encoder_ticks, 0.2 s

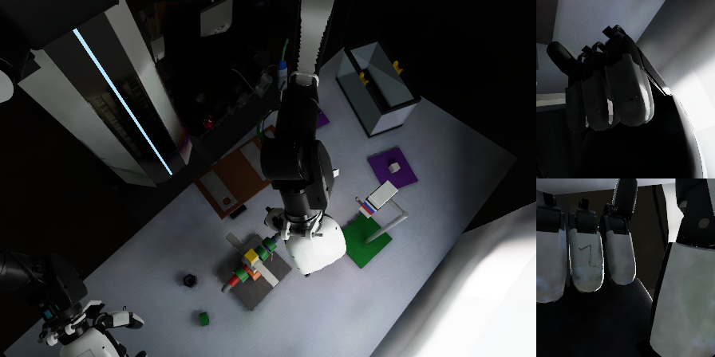R joints -68 -43 47 66 55 -61, 410 -292 74, 35 69 -63, -89 45 0, 43, tips 39 102 69, 40 34 75, 23 74 8, 39 72 -5, 53 72 -17. L joints -6 -86 77 -155 -65 -158, 455 64 209, -41 -44 -80, 90 -4 -44, 41, tips 29 -105 73, 31 -39 76, 19 -74 9, 32 -73 -5, 47 -73 -20. Camera 541 -50 857, -27 23 -93, 65 76 0
1275,1560,2584,2798,2671,1353,43,39,102,69,40,34,75,23,74,8,39,72,-5,53,72,-17,1978,1068,2929,280,1308,253,41,29,-105,73,31,-39,76,19,-74,9,32,-73,-5,47,-73,-20

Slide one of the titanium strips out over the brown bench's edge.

1275,1560,2584,2798,2671,1353,48,39,101,69,40,35,74,23,74,8,39,72,-5,53,72,-17,1943,1108,2838,282,1280,316,48,29,-105,73,31,-39,76,19,-74,9,32,-73,-5,47,-73,-20
